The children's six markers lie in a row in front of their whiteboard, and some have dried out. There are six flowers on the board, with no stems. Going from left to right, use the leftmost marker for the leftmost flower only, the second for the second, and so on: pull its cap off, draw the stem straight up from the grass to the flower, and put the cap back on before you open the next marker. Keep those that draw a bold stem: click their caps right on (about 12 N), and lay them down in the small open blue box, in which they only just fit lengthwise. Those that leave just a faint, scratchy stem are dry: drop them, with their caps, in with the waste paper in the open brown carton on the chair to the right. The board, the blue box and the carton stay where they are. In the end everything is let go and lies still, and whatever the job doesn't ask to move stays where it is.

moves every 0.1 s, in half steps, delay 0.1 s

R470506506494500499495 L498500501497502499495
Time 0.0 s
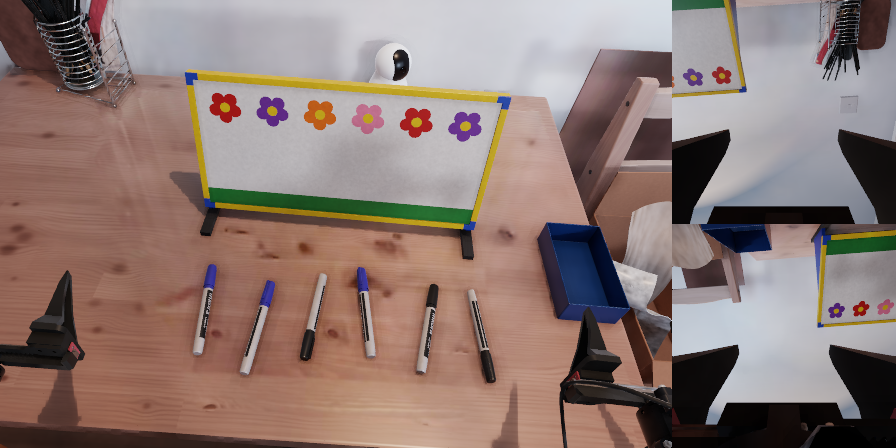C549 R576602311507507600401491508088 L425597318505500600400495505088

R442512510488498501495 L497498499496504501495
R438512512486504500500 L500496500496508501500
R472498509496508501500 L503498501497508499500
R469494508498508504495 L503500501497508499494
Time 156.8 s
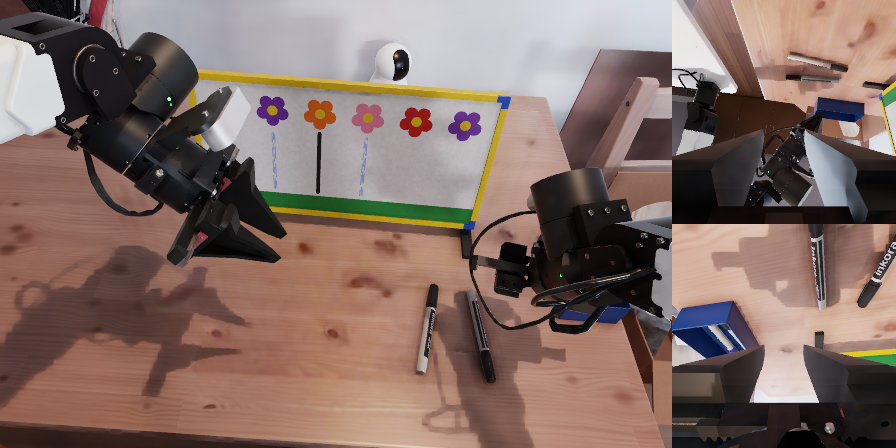C549 R564624334513585550404499527037 L488592323573566483509516598034

R447498482511502495500
R434500477512502497500 L502504499499504503500
R462498487511504498500 L501504502
R462498487511504498500 L502504499
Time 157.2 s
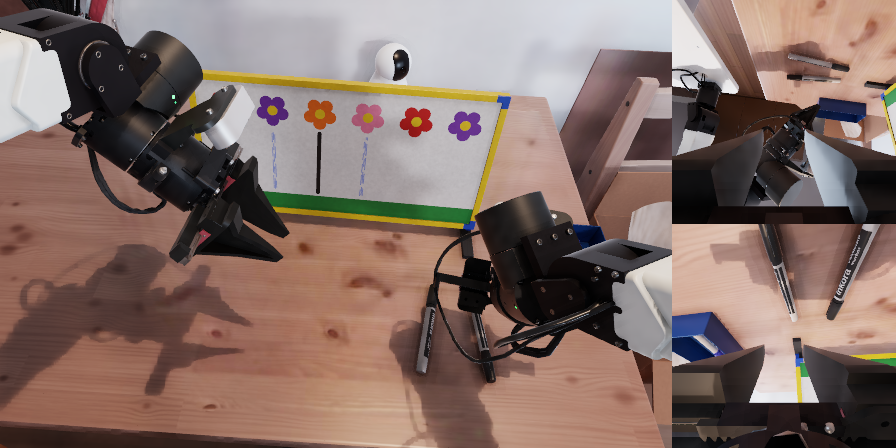C549 R553625330514583554403499526037 L489592323573566481510517598034

R452498482509502496500 L502502499
R444500477509502496500
R459500482509504496500 L501502502
R472506487508504497500 L501502502499502503500
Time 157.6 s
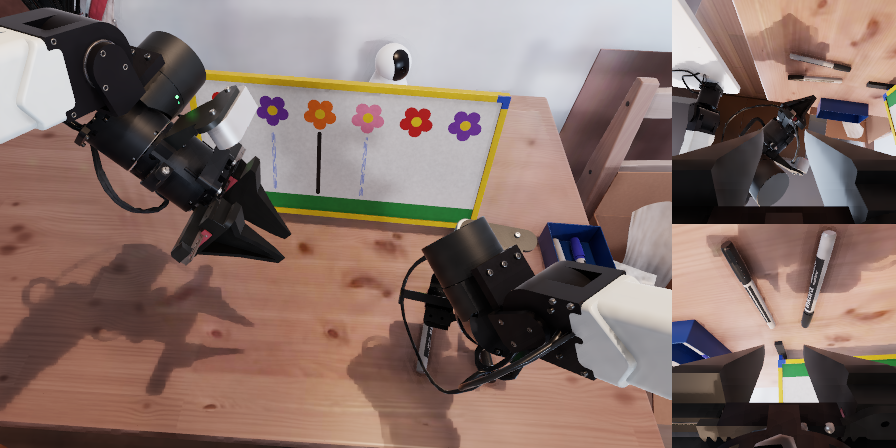C549 R543626327515580558403499525037 L489592323573566481511517598034

R480510492508504497500 L503504501
R482510495506502498500
R486506497506502498500
R489504498506502498500
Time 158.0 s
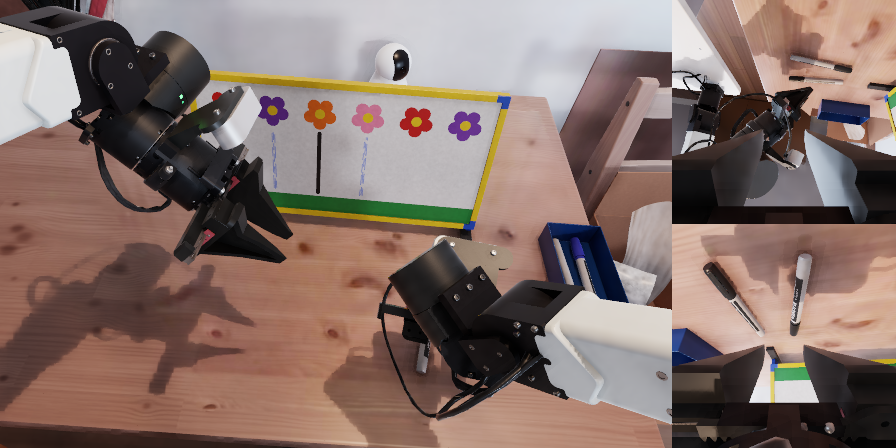C549 R538628325515579560403499526037 L489592323572567480511517598034

R492502498505502497500
R492502498505502497500
R490502499505502497500 L503500501500502500500
R490500499506502498500
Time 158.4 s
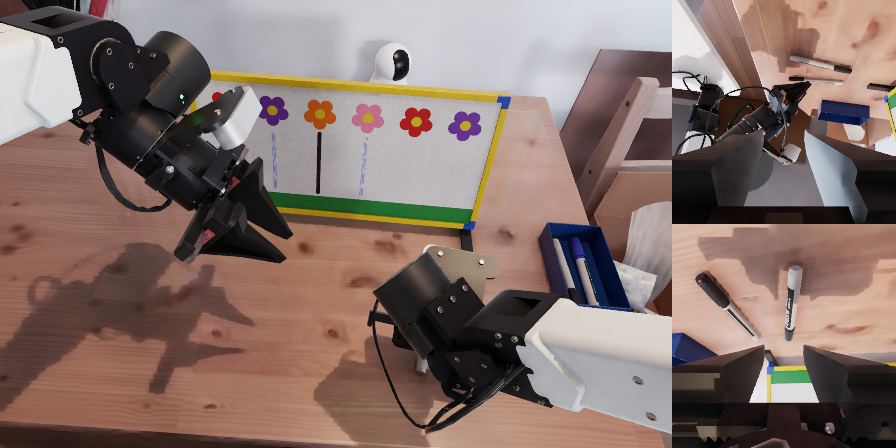C549 R536630323516578561403500526037 L490592323572567480512517598034

R495496503
R499494506
R502494503
R502492503
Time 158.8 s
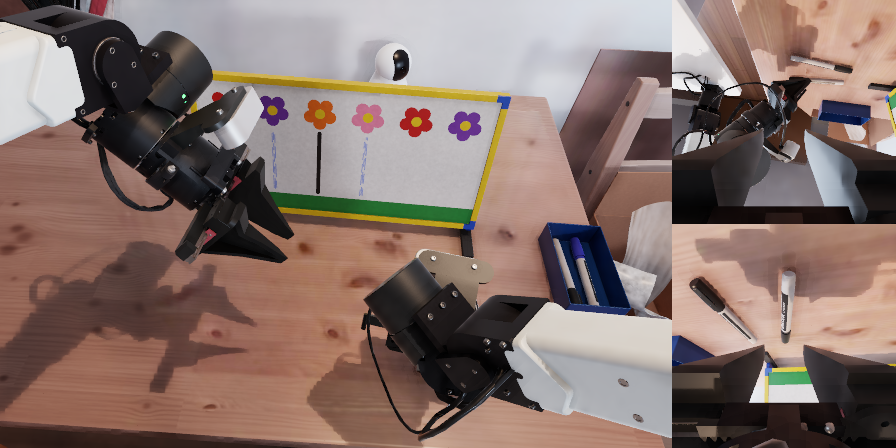C549 R535631323516577561403500526037 L490592323571567479512517598034

R502492503
R502492503
R502494503
hold
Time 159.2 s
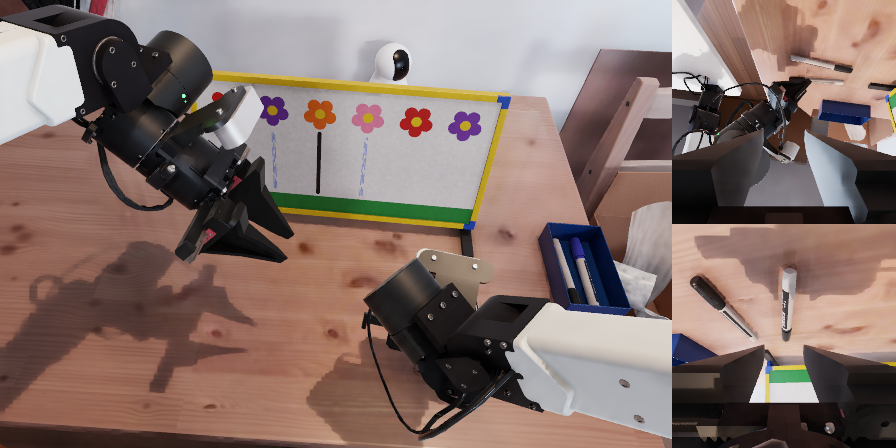C549 R535630323517577562404500527037 L490592323571567479512517598034

hold
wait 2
R499520503
R499540503
R502554503
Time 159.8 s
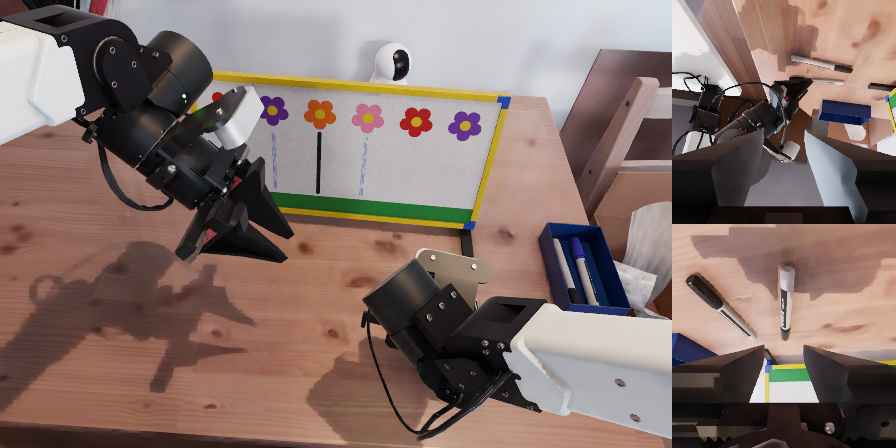C549 R535632324517576563404500527037 L490592323571567479512517598034

R503554505
R503548505
R502544503
R501532502498498501494
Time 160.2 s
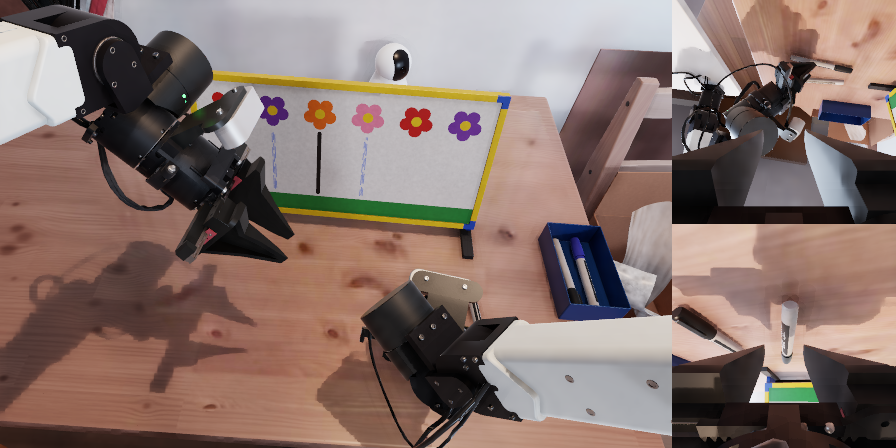C549 R535641325518576563404500527037 L490592323571567479512517598034

R500520500498498501494
R499510498498498501492
R499508496498498501495
R501508494
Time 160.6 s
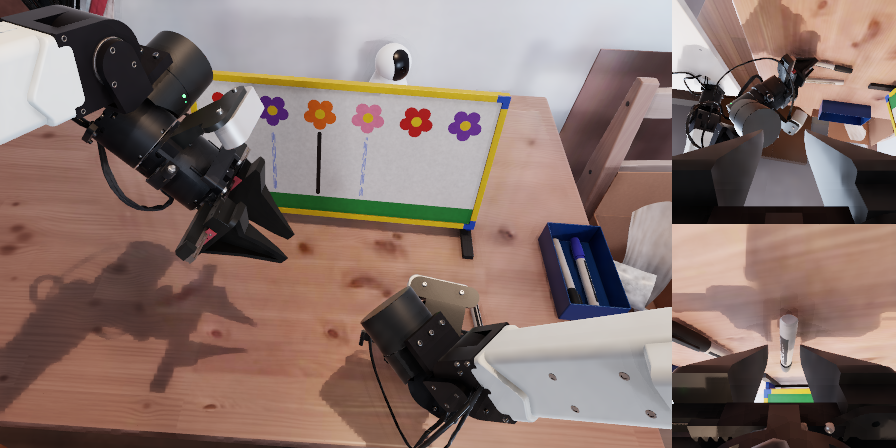C549 R535644325517576563404500527030 L490592323571567479512517598034

R501506494
R499506496
R499506496
R501506497497498499472
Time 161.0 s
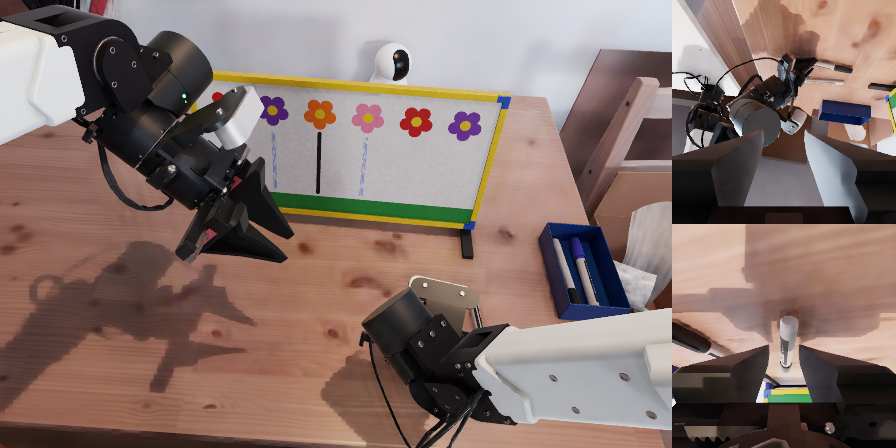C549 R535644325517576563404499527028 L490592323571567479512517598034

R501504497497500499472
R502502499500500500486
R502502499500500500488
R502502499500500500488
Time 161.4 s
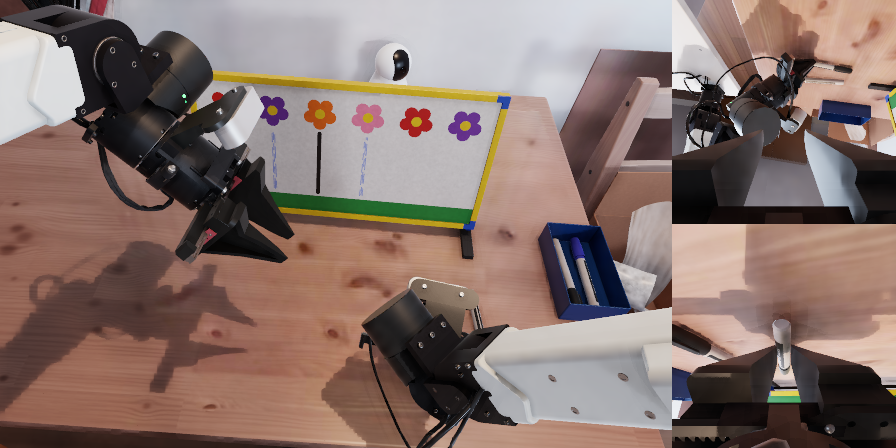C549 R535645325517576563403500526013 L490592323571567479512517598034

R502502499499500498488
R499474498500494500490
R499446498501490502490 L502500499
R493442500502480503490 L502502499
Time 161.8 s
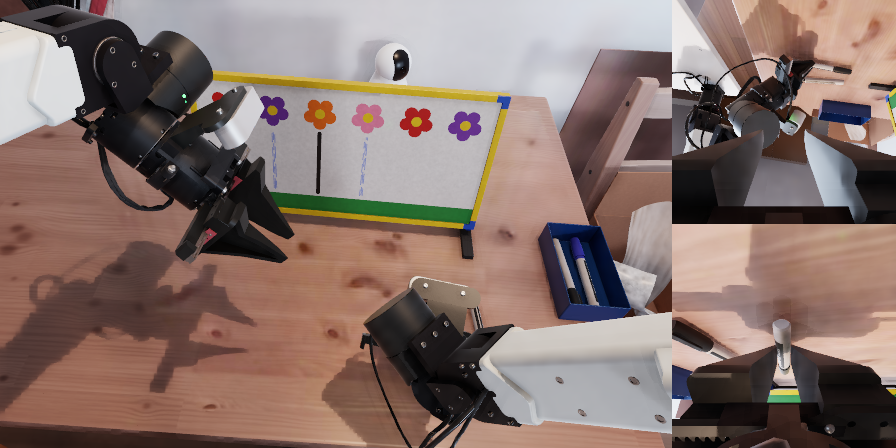C549 R535642325515576563403499524013 L490592323571567479512517598034

R487452499503472505490
R485464496504464507490 L500502500
R482468498506460508490 L502502499
R478468500507458510490
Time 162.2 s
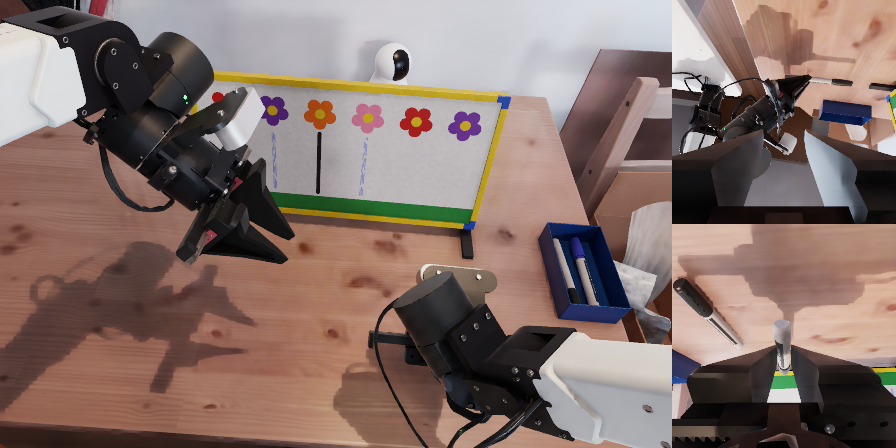C549 R534634324501576565400495507013 L490593323571567479512517598034

R477466501508456509490 L502502499
R474464501508456509490
R473464499508456509490 L502502499
R473462499509454511490
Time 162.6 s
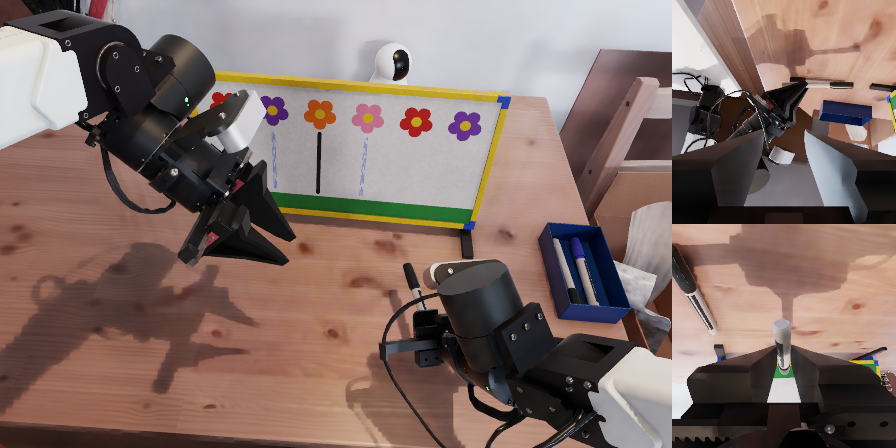C549 R531629323479573565402489481013 L490593323571567479512517598034

R473462496509454511490 L503500498
R473462496509454511490 L502500499
R473462496509454511490 L501502497
R475460495509456511490
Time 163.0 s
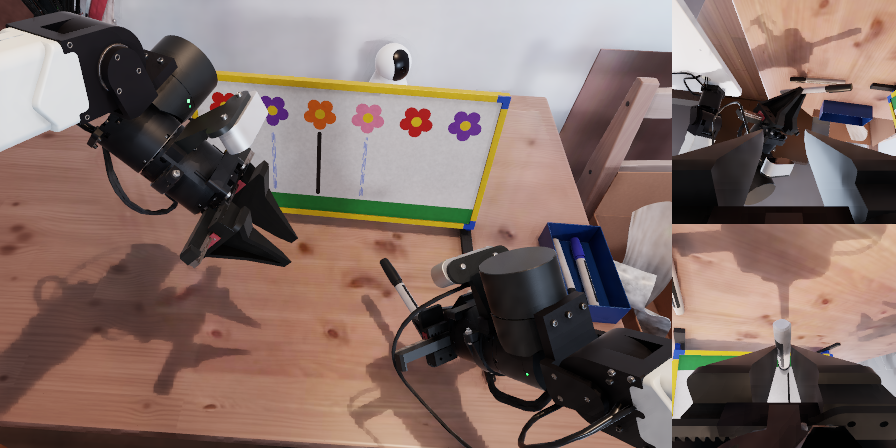C549 R527624322458570558412484455013 L491593322572567479513517598034

R472456494511454512490 L502502499
R472458494511454512490
R474458493509454511490 L502502499
R474460493509454511490
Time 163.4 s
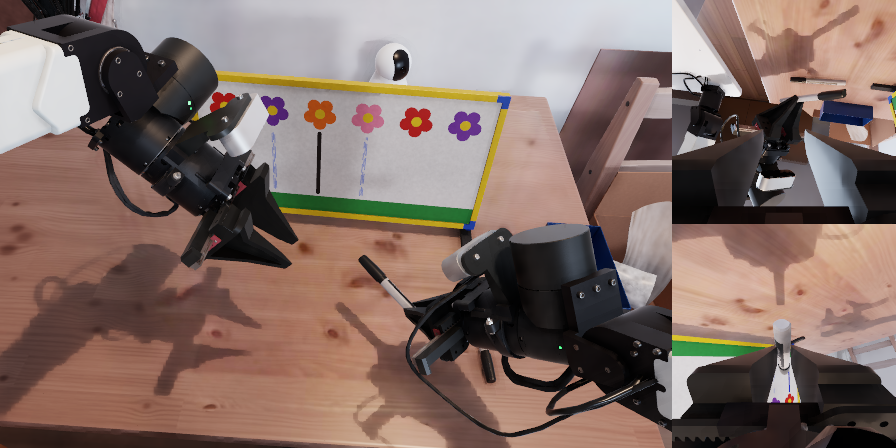C549 R524618321440565547428481434013 L491594322572567479513517598034

R474460491508454512490 L502502499
R476460489509454513490
R476460489509454513490 L502502499
R478462488509456511490
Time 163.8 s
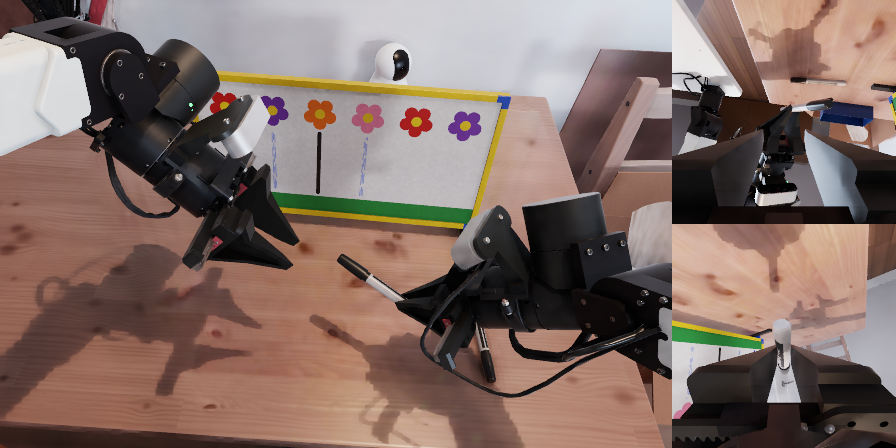C549 R520612320425559531449479416013 L491594322572567479513517598034

R481466489508462509490 L502502499
R483472489507468510490
R488480493506480508490
R490480492504482507490
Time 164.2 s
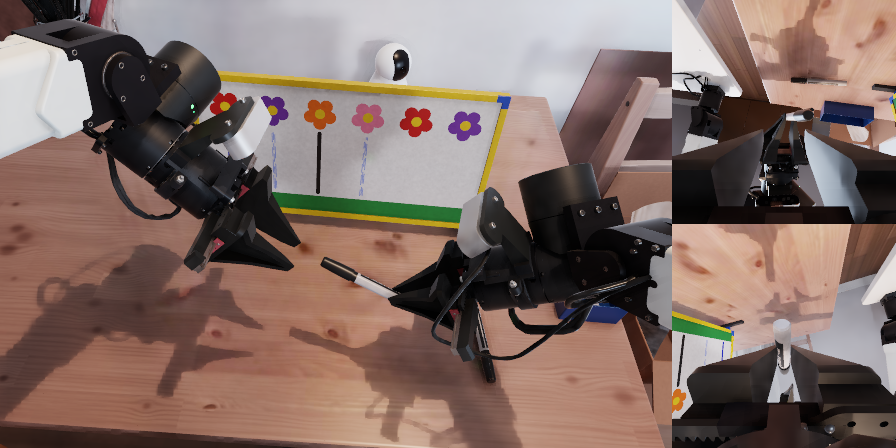C549 R517608318418555516468480407013 L491594322572567479513517598034

R489476495504480507490 L499502498
R488474493506478508490 L500502500
R487476492504478509490 L500502500
R489478495503482508490
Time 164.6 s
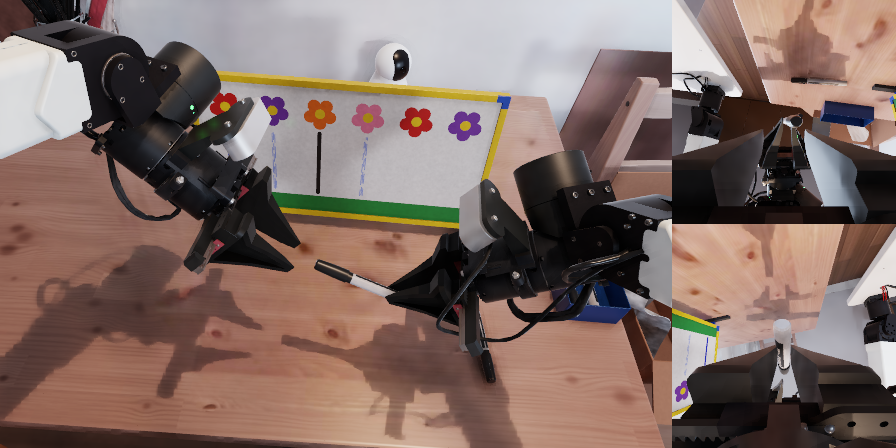C549 R516606318416553508479481404013 L491594322572567479513517598034

R492484496502490506490
R495488496503496505490
R496488498503496505490
R496488498502496506490
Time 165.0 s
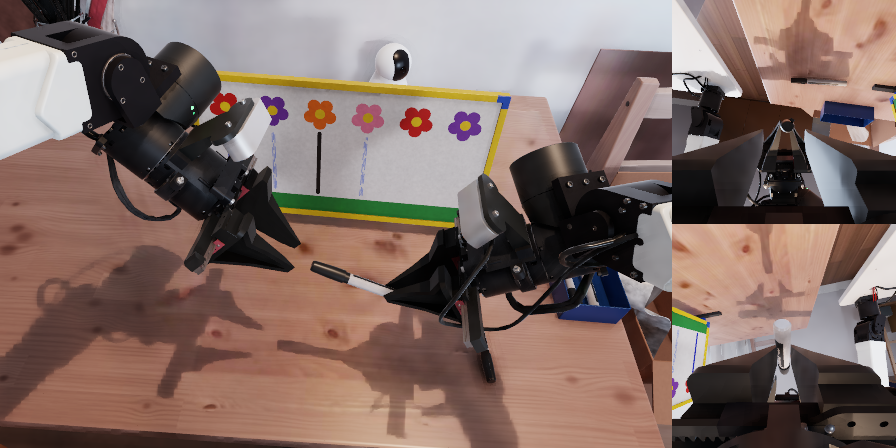C549 R516605317415553504484481403013 L491594322572567479512517598034

R496490498
R496490501
R498494501
R498496501
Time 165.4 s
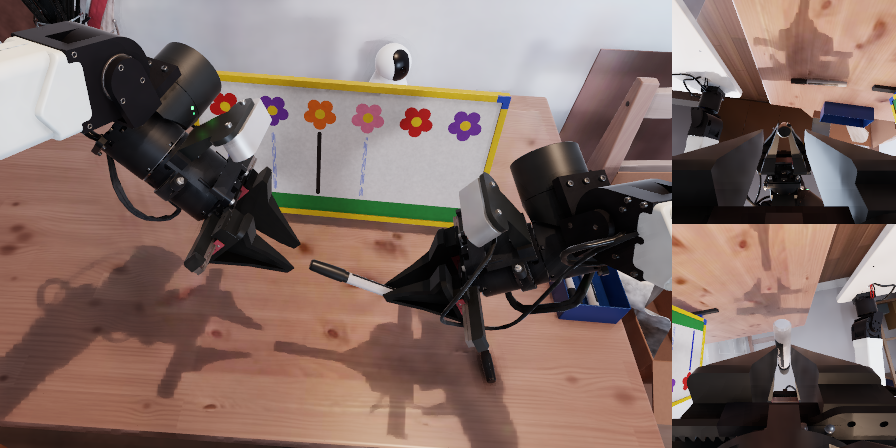C549 R515604317414551503485481403013 L491595322571567479512517598034

hold
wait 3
L519506497
L538512492
L547516491
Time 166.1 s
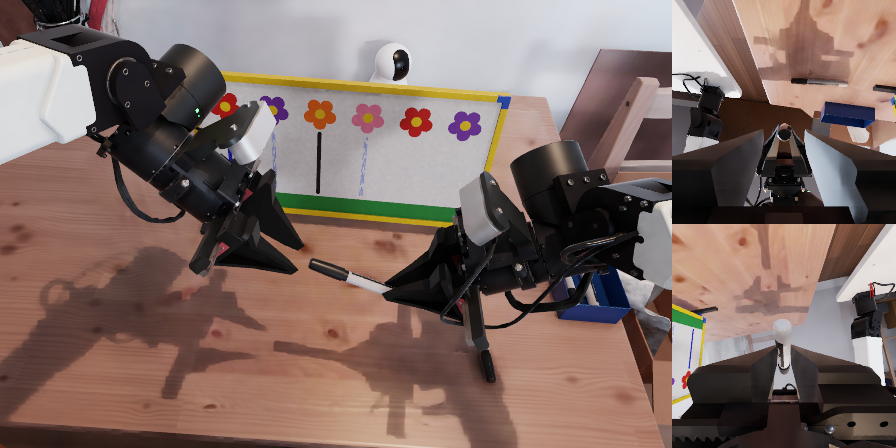C549 R515604317414550503486481403012 L494595321571567479513517598034

L544518495
L529514500500498500492
L516508502498498501492
L507504503498498501495
